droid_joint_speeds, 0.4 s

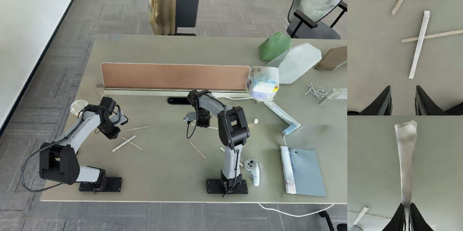R joints 23 115 84 -70 15 -56, 320 -222 64, -6 -30 -95, 99 -17 -1, 8. L joints -10 79 56 -64 0 29, 229 269 112, 7 -2 -100, -64 -77 -3, 29. Camera -180 -26 992, 52 -1 -86, 1 -100 2

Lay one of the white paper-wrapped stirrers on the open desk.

[0.72, 0.46, 0.55, -0.18, -0.07, 0.34, 1.00, -0.15, 0.22, -0.16, 0.21, -0.01, 0.13, 0.71]
